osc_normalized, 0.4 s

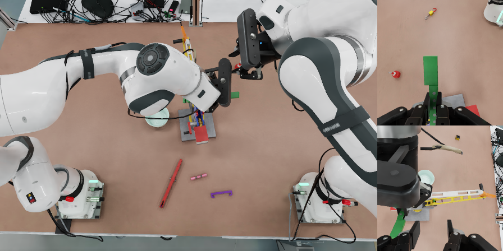R 292 -103 521, 28 46 -84, 92 11 37, 45. L 246 -69 404, 23 -48 -85, -96 4 -28, 12. Camera -124 9 1060, 38 3 -93, 2 -100 -3

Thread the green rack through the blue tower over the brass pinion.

[-0.095, 0.172, 0.107, 0.137, -0.112, 0.015, -0.03, 0.308, 0.297, 0.252, -0.209, -0.245, -0.021, 0.99]
